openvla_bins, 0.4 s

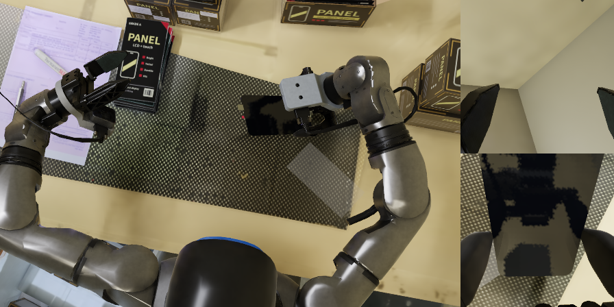R 110 -71 814, -56 29 78, -23 -96 19, 72. L -171 -134 725, 89 -44 -14, -20 -66 73, 81. Camera 922, 0 -16 -99

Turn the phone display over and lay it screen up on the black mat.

126 129 147 147 177 106 204 128 128 128 128 128 128 255
